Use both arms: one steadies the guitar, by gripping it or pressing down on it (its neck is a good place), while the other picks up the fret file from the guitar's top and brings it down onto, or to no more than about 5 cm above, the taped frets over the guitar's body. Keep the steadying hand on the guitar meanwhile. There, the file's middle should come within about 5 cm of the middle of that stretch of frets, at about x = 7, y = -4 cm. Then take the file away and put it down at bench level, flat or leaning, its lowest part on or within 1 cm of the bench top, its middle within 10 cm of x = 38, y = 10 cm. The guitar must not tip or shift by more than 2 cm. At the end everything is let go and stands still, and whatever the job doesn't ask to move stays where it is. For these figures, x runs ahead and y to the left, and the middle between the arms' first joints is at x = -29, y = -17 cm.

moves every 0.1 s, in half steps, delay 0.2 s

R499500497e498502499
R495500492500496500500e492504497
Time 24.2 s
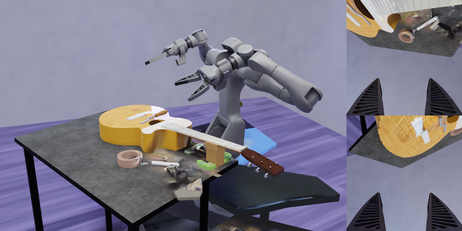C521 R463617769412534467523471407119e551631865 L508622644414540469544530415119e653619638

R488502485500492500500e485510495
R481500476500488500500e475512493
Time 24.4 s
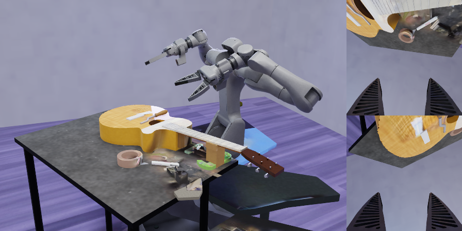C521 R463617769412534467524471407119e550632865 L508622644414540469544530415119e653619638

R477502470502486501500e465512490
R472508466504484501500e460514488
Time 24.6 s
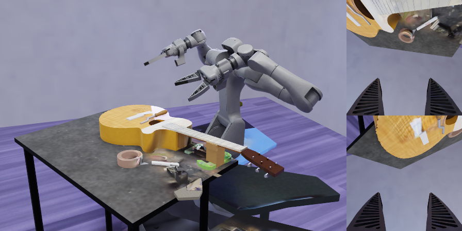C521 R462618767413534464527471408119e549633864 L508622644414540469544530415119e653619638

R467514461504482499500e457514484
R464524459507482498500e453512483
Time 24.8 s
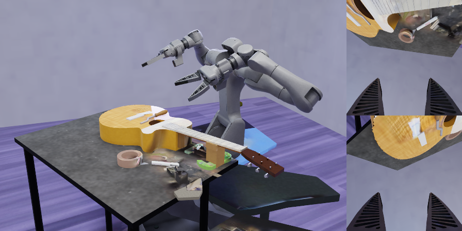C521 R459619763416535460531471409119e545634863 L508622644414540469544530415119e653619638

R461534460509482499500e453512483
R460546462513482498500e454510481
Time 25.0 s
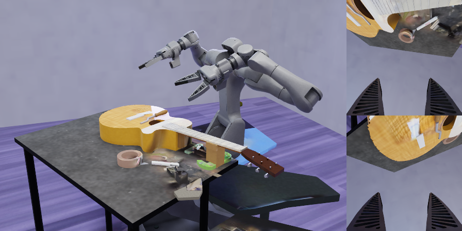C521 R456622759419537455537473411119e541636862 L508622644414540469544530415119e653619638

R461558467517482495500e454506481
R461568473518482496500e456502482
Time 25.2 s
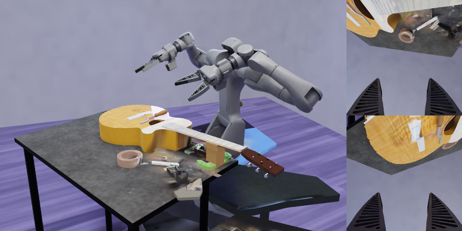C521 R452628755423540451542475413119e536637860 L508622644414540469544530415119e653619638

R460578481521484495500e461502484
R465588491522486493500e463498484
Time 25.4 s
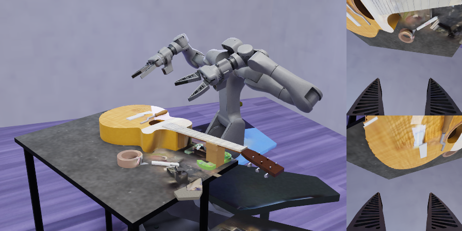C521 R448635752427546449547480414119e532638858 L508622644414540469544530415119e653619638

R466586500524488494500e467496486
R471588509524490492500e470492489
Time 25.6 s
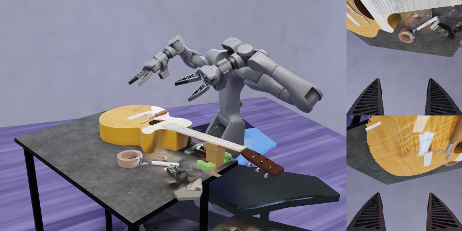C521 R444645750432552449552485416119e528639856 L508622644414540469544530415119e653619638

R472578518524492494500e476490491
R477570522521494495500e481494493
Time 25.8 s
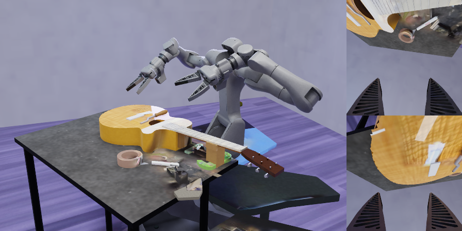C521 R441658751437560451555491417119e524638855 L508622644414540469544530415119e653619638

R484558522517494495500e487494495
R487540519512496496500e491496497
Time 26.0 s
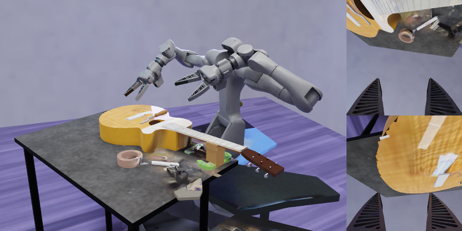C521 R440665753439564454557495418119e523638854 L508622644414540469544530415119e653619638

R493526514508498496500e492496497
R493504508e498498499
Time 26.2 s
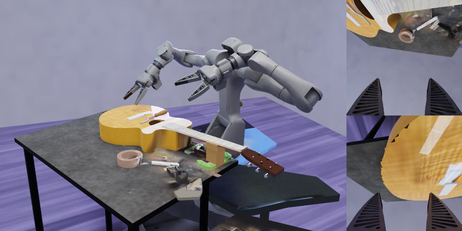C521 R438670755441568456558498419119e521637853 L508622644414540469544530415119e653619638

R497502503
hold
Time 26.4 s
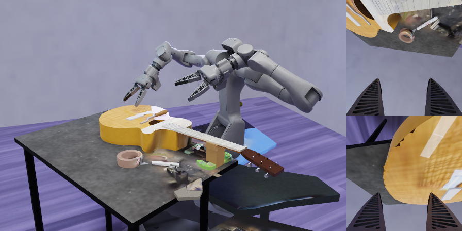C521 R438672756442569457559499419119e521637853 L508622644414540469544530415119e653619638

hold
hold
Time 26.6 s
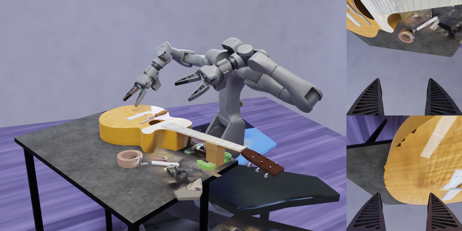C521 R437672756442569457559500419119e521637853 L508622644414540469544530415119e653619638

Le498502499
L497502503502500501500e497504497
L493504508506502502500e493508495
L490504511509504503500e488514491
L486502514511504504500e483520488
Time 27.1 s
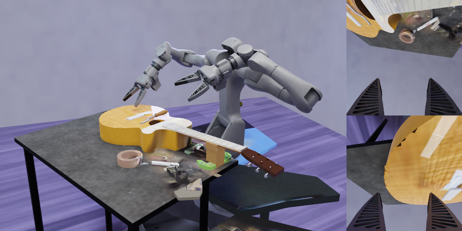C521 R437672756442569457559500419119e521637853 L508622645414541470544531415119e652620637

L482500519514504503500e478520484
L478500524516506504500e473522480
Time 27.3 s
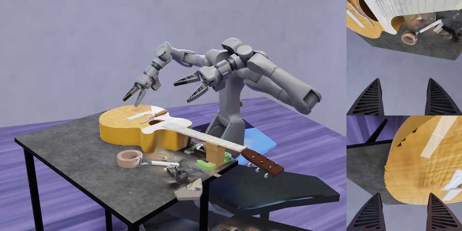C521 R437672756442569457559500419119e521637853 L507623646413541473542534416119e651622637

L475502527518508504500e471528481
L473500533519508505500e467530480
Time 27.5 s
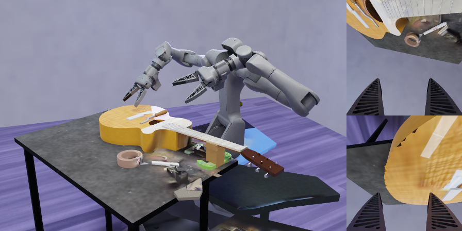C521 R437672756442569457559500419119e521637853 L505624649412542477540539417119e649624635

L471500538519510505500e461530477
L470500542520512503500e458530476
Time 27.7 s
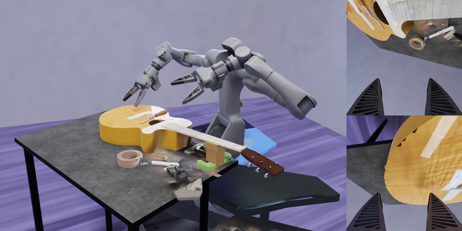C521 R437672756442569457559500419119e521637853 L502626652411543483537545419119e645626633

L468498546520512503500e452530474
L467496550520512503500e448528475
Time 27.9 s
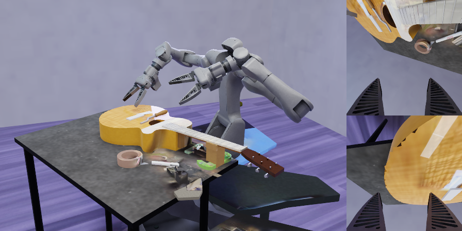C521 R437672756442569457559500419119e521637853 L498627658410544492533552421119e640630630

L467496556521514501500e444524473
L466498558520516499500e439520474
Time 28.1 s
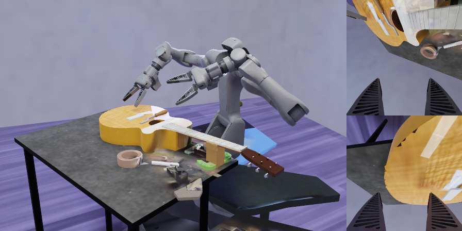C521 R437672756442569457559500419119e521637853 L496628662410544497530557423119e636632628

L467498561518516498500e436516472
L469498563516516497500e435514474
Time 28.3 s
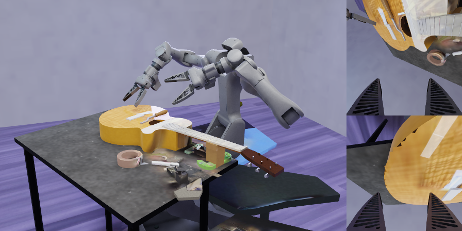C521 R437672756442569457559500419119e521637853 L493629669411545506527563427119e630635625

L472498564516516497500e432508475
L474500565514516497500e432504477
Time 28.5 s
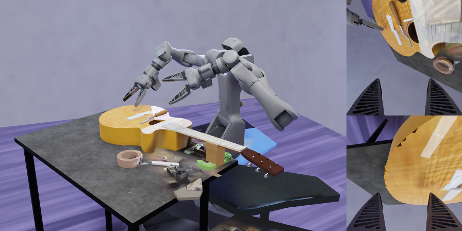C521 R437672756442569457559500419119e521637853 L489631677413546517523568430119e622636621

L476504566511516493500e430496477
L479504565510516491500e427488478
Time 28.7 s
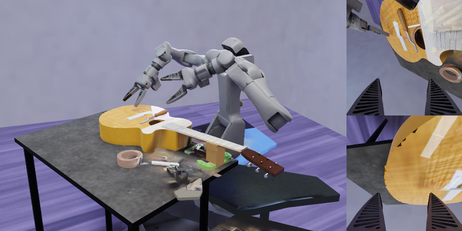C521 R437672756442569457559500419119e521637853 L487632683415547523521570432119e617637620

L481506559508514490500e431484479
L484508556506514489500e436482483
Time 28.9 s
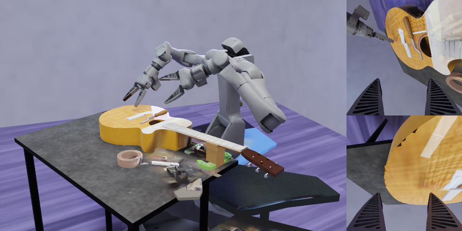C521 R437672756442569457559500419119e521637853 L485635692420550532519573434119e608636617

L488512551504514489500e437478486
L490516545502510490500e443474488
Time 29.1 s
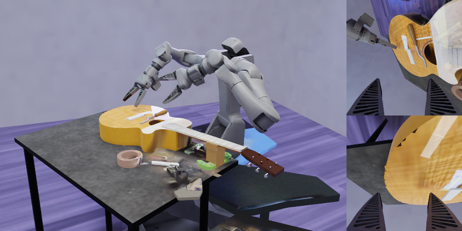C521 R437672756442569457559500419119e521637853 L483637699424553538519574435119e601635615

L493520542500510487500e445470488
L495522537498508487500e446468491
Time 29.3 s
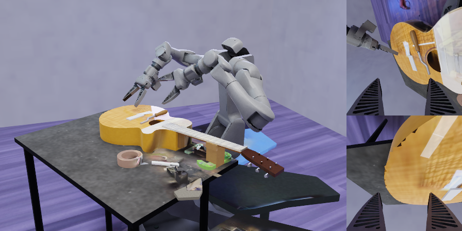C521 R437672756442569457559500419119e521637853 L483639703428555541520573435119e596633614

L494520528496506488500e451466493
L496522522496506488500e458466493
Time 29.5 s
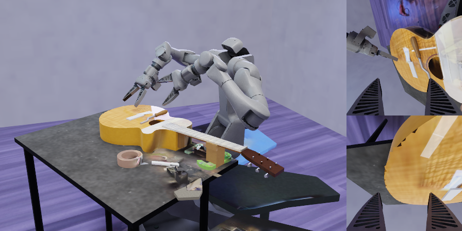C521 R437672756442569457559500419119e521637853 L483643708433559544521572434119e591630613

L498522516496504488500e463466495
L500524513496502488500e467468497
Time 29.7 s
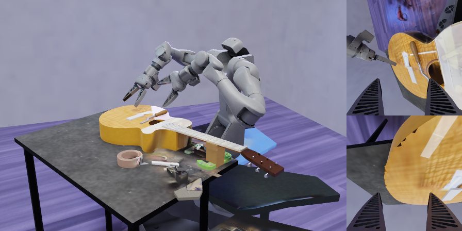C521 R437672756442569457559500419119e521637853 L483647712438564545524570432119e584626612

L499522508495502490500e471468498
L499522502495502490500e475470497
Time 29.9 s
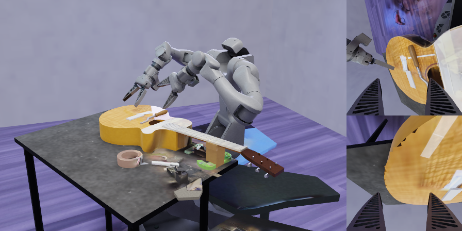C521 R437672756442569457559500419119e521637853 L483651714442568545526568431119e581623612

L500520500495500490500e479472499
L500516500496500492500e481476500
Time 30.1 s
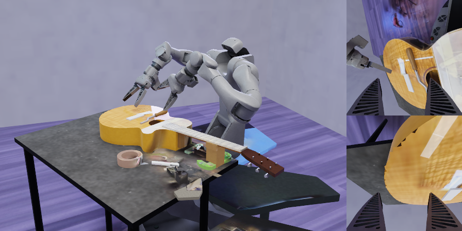C521 R437672756442569457559500419119e521637853 L484653715445571545528566430119e579621612

L499512497496500494500e487480500
L499512496496498494500e489482500
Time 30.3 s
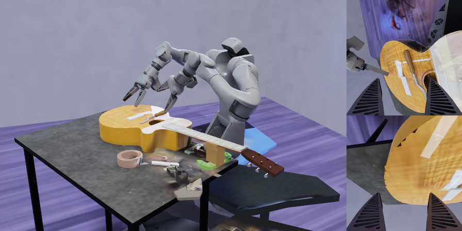C521 R437672756442569457559500419119e521637853 L484656715448573544530564429119e577619612

L499506496e494486500
L501502498499500497500e498492499
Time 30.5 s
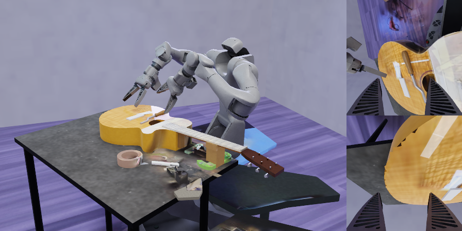C521 R437672756442569457559500419119e521637853 L484658715449575543531562428119e576617612

Le498498499
hold
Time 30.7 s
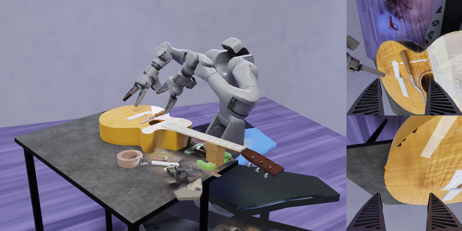C521 R437672756442569457559500419119e521637853 L484658714450576542533561428119e575616612

hold
hold
